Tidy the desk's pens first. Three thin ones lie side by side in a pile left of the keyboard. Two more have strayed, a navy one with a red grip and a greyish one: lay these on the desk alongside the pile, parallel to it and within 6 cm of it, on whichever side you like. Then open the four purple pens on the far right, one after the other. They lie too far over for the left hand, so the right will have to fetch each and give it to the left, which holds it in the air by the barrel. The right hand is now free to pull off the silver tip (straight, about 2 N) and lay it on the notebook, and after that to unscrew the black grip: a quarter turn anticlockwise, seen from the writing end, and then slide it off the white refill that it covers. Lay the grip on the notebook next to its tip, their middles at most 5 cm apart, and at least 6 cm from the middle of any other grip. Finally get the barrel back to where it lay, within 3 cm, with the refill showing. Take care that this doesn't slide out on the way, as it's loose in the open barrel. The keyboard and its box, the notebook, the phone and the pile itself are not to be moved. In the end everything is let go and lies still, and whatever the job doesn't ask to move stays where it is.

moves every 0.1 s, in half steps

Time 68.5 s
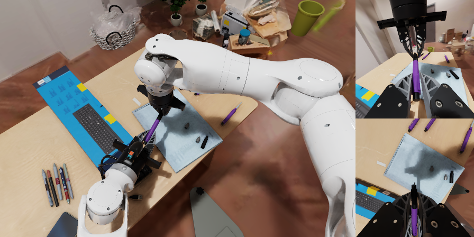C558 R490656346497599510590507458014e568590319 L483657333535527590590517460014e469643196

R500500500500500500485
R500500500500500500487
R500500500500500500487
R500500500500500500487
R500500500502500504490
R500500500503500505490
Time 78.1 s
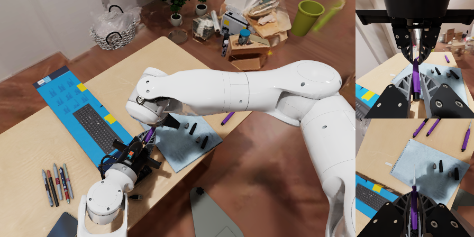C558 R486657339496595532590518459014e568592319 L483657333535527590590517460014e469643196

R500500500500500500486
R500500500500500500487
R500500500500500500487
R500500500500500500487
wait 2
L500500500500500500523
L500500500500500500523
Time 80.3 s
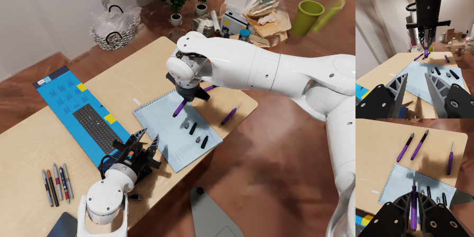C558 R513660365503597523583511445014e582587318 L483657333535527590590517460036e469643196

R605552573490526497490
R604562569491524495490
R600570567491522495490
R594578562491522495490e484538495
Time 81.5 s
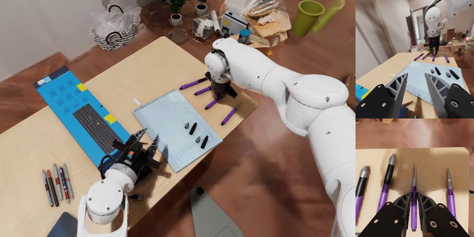C558 R545689387512599512567500426014e575599316 L483657333535527590590517460036e469643196

R500502500500500500510e501510496
R500502500500500500508e501510496
hold
hold
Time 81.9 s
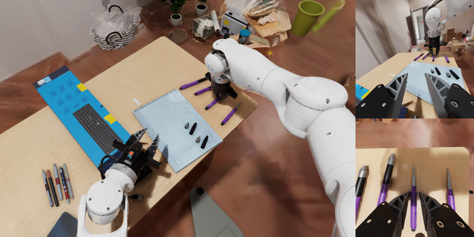C558 R546690387513599511567500426023e575600316 L483657333535527590590517460036e469643196

hold
hold
hold
hold
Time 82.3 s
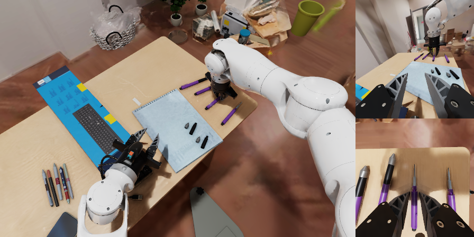C558 R545689387512599512567500426023e575600316 L483657333535527590590517460036e469643196

hold
R498490499500500500507
R498478499500500500507
R486456517510510503500
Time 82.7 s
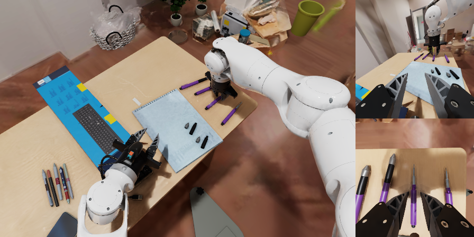C558 R545687387513598512566501425029e576599316 L483657333535527590590517460036e469643196

R472440534519518505500
R461450551528524507500
R456468563532528508500
R467486540521518506500
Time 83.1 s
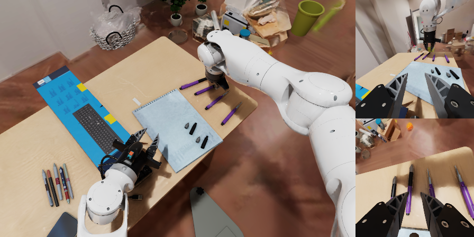C558 R538679397512595528552518416030e576597317 L483657333535527590590517460036e469643196

R482494516507508504500
R499498507
R497498503
R499498504
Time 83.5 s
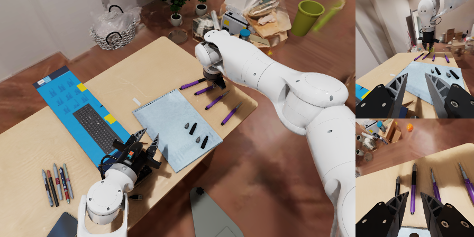C558 R537679398512595530550520416030e574598317 L483657333535527590590517460036e469643196

R499498504
hold
hold
hold
R500510503
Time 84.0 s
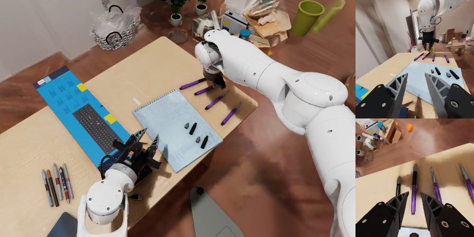C558 R537678399512595530549521415030e574598317 L483657333535527590590517460036e469643196

R502520507501502498500
R505538509501506498500
R508550512500508500500
R511546509
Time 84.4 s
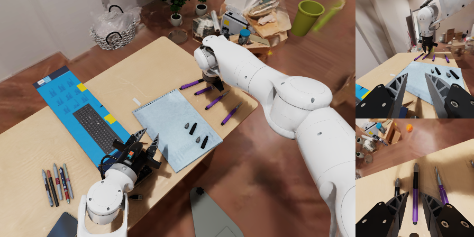C558 R537685402512594531547522414030e567600316 L483657333535527590590517460036e469643196

R509532505
R504518501
R503510500
R501506498
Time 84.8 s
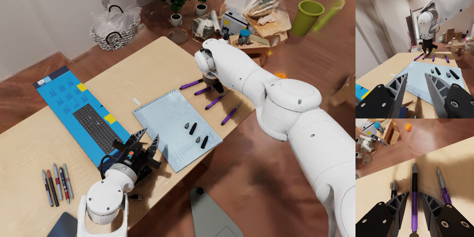C558 R538689402513594530546522414030e563601316 L483657333535527590590517460036e469643196

hold
hold
hold
R501502498498500499470 L500500500498502496500
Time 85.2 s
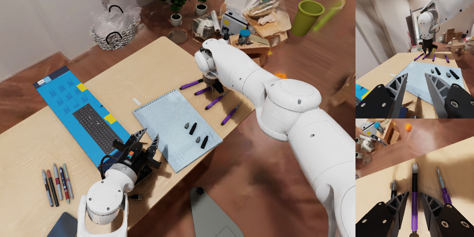C558 R538689402513594530546522414030e563602316 L483657333535527590590517460036e469643196

R501502498500500500470 L500500500495502493500
R500502500500500500484 L496500502493500486500
R502500501500500500487 L500498500491502480500
R500490497500500500487 L500500500491502482500
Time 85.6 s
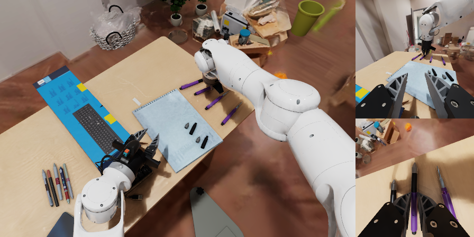C558 R538689402513594530546521414014e564601316 L483657333539528588590505458036e469642198

R496478492500500500487 L499500502493502486500
R480454474500492500490 L499500502496500492500
R463434457500486500490
R443424437501476498490
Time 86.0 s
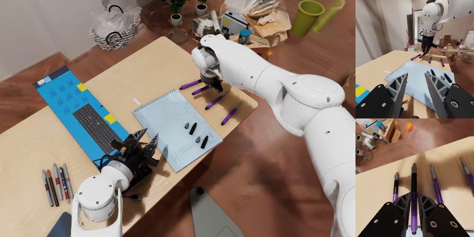C558 R533679395512595530551521416014e574598316 L483657333541528587591501458036e470642198

R429420426504470498490
R418424417504466498490
R418428417504466498490
R415438412504466498490
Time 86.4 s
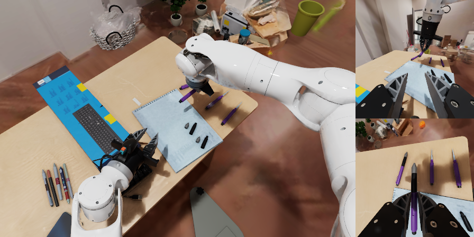C558 R517664378506594534569521431014e581594317 L483657333541528587591501458036e470642199

R414444409505466497490e496496502
R412458405505464497490
R404466403507464498490
R412478405507468498490
